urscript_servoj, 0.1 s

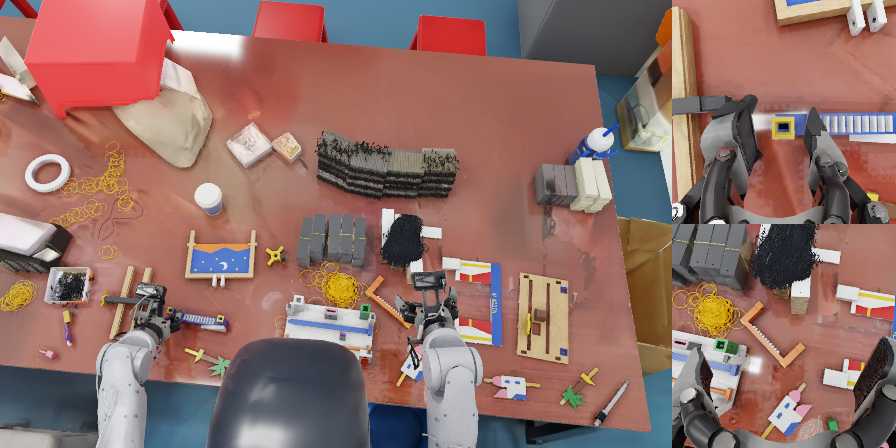R joints -88 -79 92 -126 -77 -3 65, 459 -235 239, 79 13 -59, 16 -99 -1, 121. L joints 93 -76 -106 -90 74 -21 -37, 424 397 49, 70 -7 -71, -9 -100 1, 37. Camera 58 -50 1396, 44 2 -90, 8 -100 1
servoj([-1.5365, -1.3837, 1.5981, -2.1910, -1.3394, -0.0535, 1.1289]) # right
rq_move(0) # right
servoj([1.6207, -1.3179, -1.8428, -1.5639, 1.2919, -0.3664, -0.6450]) # left
rq_move(177) # left

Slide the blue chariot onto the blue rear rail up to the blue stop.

servoj([1.6170, -1.3192, -1.8398, -1.5595, 1.2947, -0.3646, -0.6430]) # left
rq_move(255) # left
